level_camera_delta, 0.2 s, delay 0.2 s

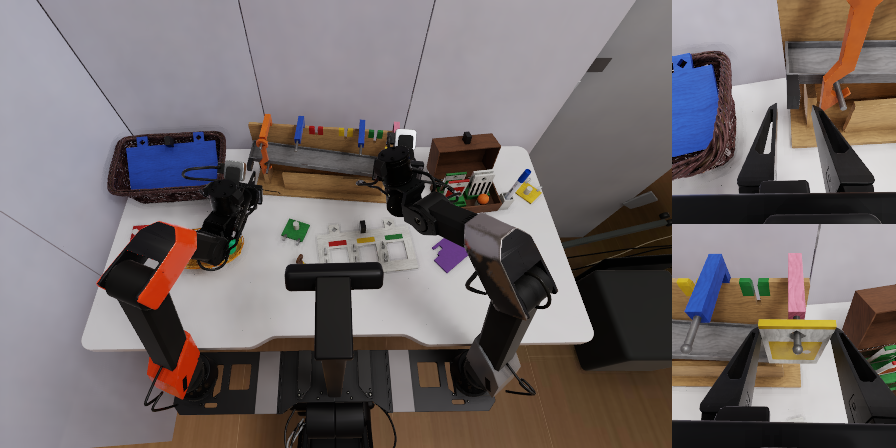R 142 642 557, 8 35 93, 100 1 -9, 56. L -223 719 560, 5 26 97, 99 11 -8, 28. Camera 855, 0 87 50, 100 0 0

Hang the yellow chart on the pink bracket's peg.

R501502499499500499459 L500500500500500500501
